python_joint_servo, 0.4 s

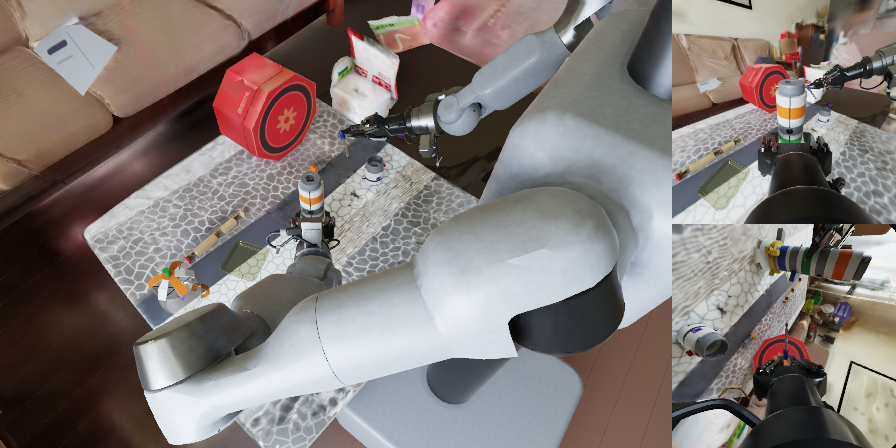R joints -15 26 -70 91 -38 -21 19, 538 -243 193, 84 38 -40, 18 50 85, 12. L joints 4 -49 87 -94 -63 -17 -20, 458 -13 154, 58 -67 -46, -75 -66 0, 56. Camera 28 449 992, 36 -46 -82, -79 -62 0
right.servo_j([-0.259, 0.453, -1.213, 1.594, -0.661, -0.368, 0.328])
right.gripper.move(0.012)
left.servo_j([0.071, -0.856, 1.519, -1.647, -1.106, -0.304, -0.351])
left.gripper.move(0.056)

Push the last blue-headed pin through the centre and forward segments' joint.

right.servo_j([-0.498, 0.717, -1.076, 1.601, -0.400, -0.673, 0.583])
right.gripper.move(0.000)
left.servo_j([0.071, -0.856, 1.518, -1.648, -1.106, -0.301, -0.351])
left.gripper.move(0.015)
